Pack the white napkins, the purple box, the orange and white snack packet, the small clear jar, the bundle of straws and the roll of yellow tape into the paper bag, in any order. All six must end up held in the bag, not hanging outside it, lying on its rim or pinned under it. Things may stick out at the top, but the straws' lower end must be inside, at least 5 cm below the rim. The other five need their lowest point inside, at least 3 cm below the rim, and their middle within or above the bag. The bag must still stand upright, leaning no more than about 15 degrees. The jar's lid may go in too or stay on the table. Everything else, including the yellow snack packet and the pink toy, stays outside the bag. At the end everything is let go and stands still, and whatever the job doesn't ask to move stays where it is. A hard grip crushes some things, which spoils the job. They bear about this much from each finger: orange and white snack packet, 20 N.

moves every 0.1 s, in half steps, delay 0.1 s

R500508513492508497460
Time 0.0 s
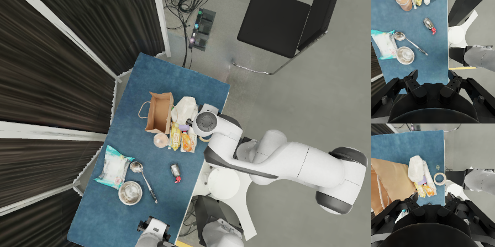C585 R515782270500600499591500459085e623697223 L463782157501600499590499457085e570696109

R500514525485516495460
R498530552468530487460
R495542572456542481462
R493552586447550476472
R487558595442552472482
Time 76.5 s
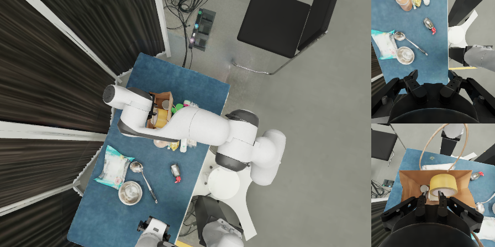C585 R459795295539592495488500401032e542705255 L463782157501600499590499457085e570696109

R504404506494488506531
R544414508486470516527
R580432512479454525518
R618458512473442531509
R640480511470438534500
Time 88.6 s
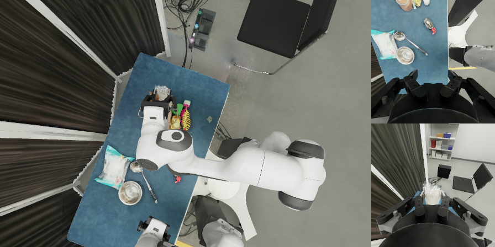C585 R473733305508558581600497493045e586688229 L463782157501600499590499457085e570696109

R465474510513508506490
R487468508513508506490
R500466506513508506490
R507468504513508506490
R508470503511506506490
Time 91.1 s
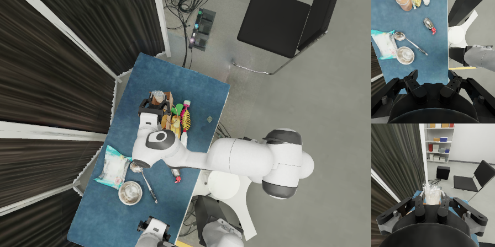C585 R468762306512551585599499487045e572690237 L463782157501600499590499457085e570696109

R493626496
R492608493
R492584493
R492564491
R492544491
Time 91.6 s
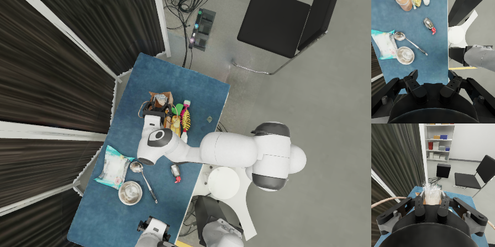C585 R468782307512551585599499487045e565692243 L463782157501600499590499457085e570696109

R492532491
R494524494
R494520494
R496520494497498503514
R496522494497498501509
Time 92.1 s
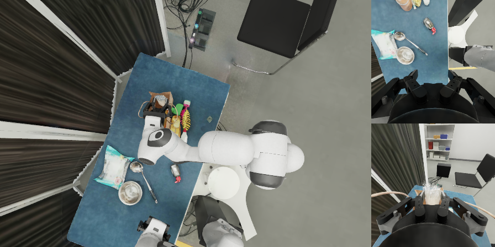C585 R468785306512551585599499487045e564692244 L463782157501600499590499457085e570696109

R496522494497498501509
R496522494
R496520494
R496520494
R496520494
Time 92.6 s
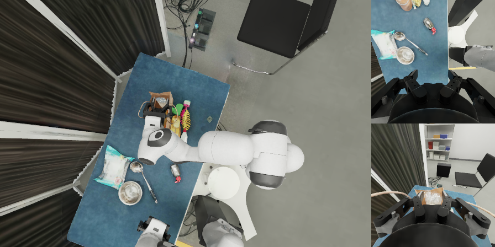C585 R468785306512551585599499487054e564692244 L463782157501600499590499457085e570696109

R496518494
R499514497
R500506500
hold
hold
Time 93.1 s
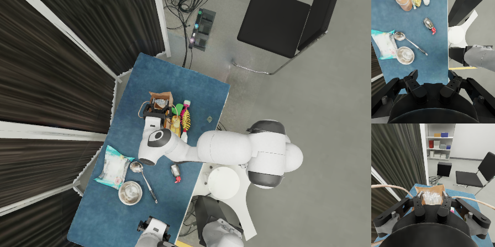C585 R467788305511552585599500488054e563693244 L463782157501600499590499457085e570696109

hold
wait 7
R499484489
R498472480
R496450463498500499500
R496434450496500499500
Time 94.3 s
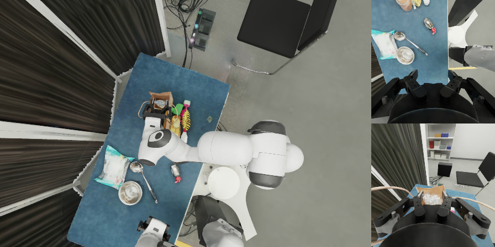C585 R466786305509552585599501489054e564692243 L463782157501600499590499457085e570696109

R501414433482502498531
R505400422469502498531
R509388415450502498528
R511380411439500501518
R511384411432498503509
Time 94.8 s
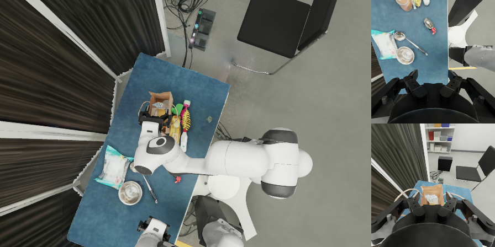C585 R466771293508564576599502487080e573690237 L463782157501600499590499457085e570696109

R509388415429496504500
R507408427436496502500
R505426434446496499500
R502454448457496496500
R499474458468494496500
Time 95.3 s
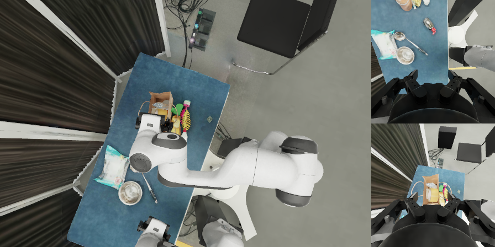C585 R467750280503588548599504486085e584688231 L463782157501600499590499457085e570696109

R497492470477494494500
R499502478484496492500
R499504483488496492500
R499506485490496492500
R497506484489496494500
